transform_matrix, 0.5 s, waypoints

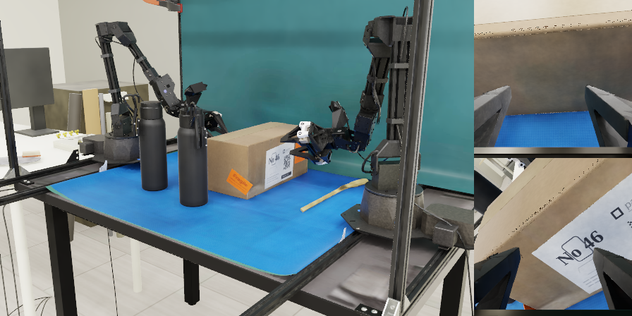R 114 -125 136, -11 98 -17, 74 -3 -68, 58. L 102 123 134, 4 -93 -36, -100 -1 -9, 59. Camera -990 -812 438, 76 60 -25, 62 -78 0
right matrix: 0.669 0.735 -0.109 0.114 0.199 -0.035 0.979 -0.125 0.716 -0.677 -0.169 0.136; gripper: 0.058
left matrix: -0.085 -0.996 0.039 0.102 -0.360 -0.005 -0.933 0.123 0.929 -0.093 -0.358 0.134; gripper: 0.059

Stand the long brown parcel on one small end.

right matrix: 0.915 0.343 -0.212 0.157 0.224 0.006 0.975 -0.101 0.336 -0.939 -0.071 0.091
left matrix: 0.006 -1.000 0.008 0.148 -0.401 -0.010 -0.916 0.092 0.916 0.002 -0.401 0.094
